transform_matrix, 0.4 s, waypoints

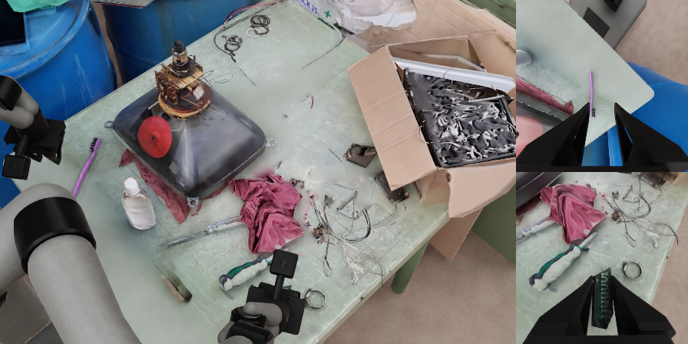R 359 -342 48, 61 34 -72, 49 -87 0, 29. L 215 185 117, 3 0 -100, -58 82 -1, 37. Camera 5 -628 1086, 41 41 -82, 70 -71 0
right matrix: 0.629 0.486 0.606 0.359 0.347 -0.874 0.341 -0.342 0.695 -0.005 -0.719 0.048; gripper: 0.029
left matrix: -0.816 -0.577 0.025 0.215 -0.578 0.816 0.003 0.185 -0.023 -0.012 -1.000 0.117; gripper: 0.037

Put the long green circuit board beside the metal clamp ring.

right matrix: 0.631 0.487 0.603 0.358 0.348 -0.873 0.341 -0.343 0.693 -0.006 -0.721 0.018; gripper: 0.024
left matrix: -0.816 -0.578 0.027 0.215 -0.578 0.816 0.004 0.185 -0.024 -0.013 -1.000 0.117; gripper: 0.038
